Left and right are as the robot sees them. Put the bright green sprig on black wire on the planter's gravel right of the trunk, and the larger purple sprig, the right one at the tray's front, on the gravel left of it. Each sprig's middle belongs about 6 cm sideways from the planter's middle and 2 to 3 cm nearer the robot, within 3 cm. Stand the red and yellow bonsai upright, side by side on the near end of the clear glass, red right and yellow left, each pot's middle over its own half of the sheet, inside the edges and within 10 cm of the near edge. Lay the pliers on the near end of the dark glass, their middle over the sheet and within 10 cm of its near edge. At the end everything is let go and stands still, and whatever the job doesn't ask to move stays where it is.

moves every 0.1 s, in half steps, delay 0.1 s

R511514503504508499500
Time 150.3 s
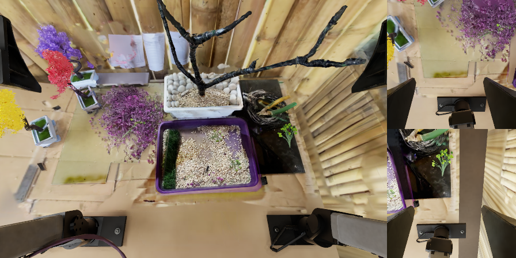C565 R592566303500589545600501499087 L415564300497589546600504500087

R524526505510516499500
R531542504517524498500
R533546497524532497500
R524552491526536495500
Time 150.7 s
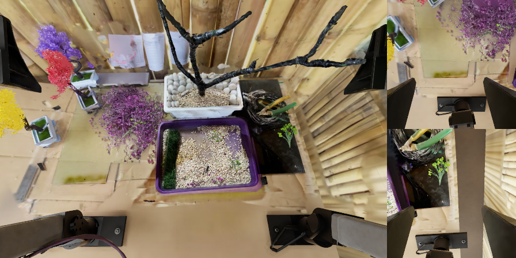C565 R596575306504585552600500491087 L415564300497589546600504500087

R519556488526538495500
R513564488526538495500
R507566488528538495500
R502570487531538495495
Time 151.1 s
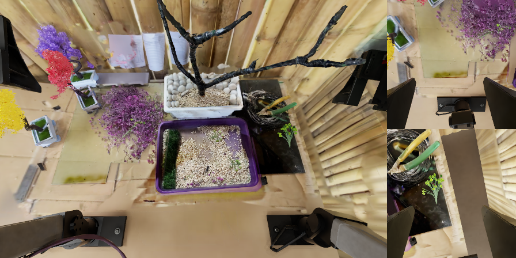C565 R598586306517575564597500475087 L415564300497589546600504500087

R500572489531540495495
R502574493531542495500
R501576499530544494500
R504550496521536496500
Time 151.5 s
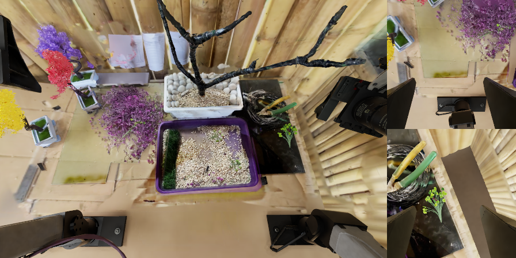C565 R596598306527563573593503463083 L415564300497589546600504500087

R504546502519536494500
R499544517524536491500
R498546513519532494500
R504560504513532493500
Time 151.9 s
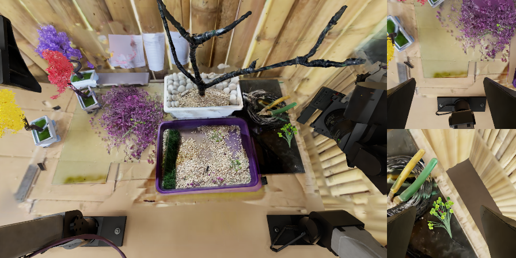C565 R592610309539553575587505451083 L415564300497589546600504500087

R504554507513530493500
R503544503510524493500
R509540497507520496500
R510530499509516497500
